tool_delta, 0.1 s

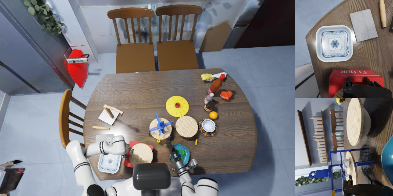R 125 1221 210, -38 16 91, 0 98 -18, 42. L -156 1190 151, 0 100 1, 23 -1 97, 42. Camera 1302, -2 91 41, 100 2 0

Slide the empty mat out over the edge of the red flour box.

R520502483483492505500 L483500503500499500501
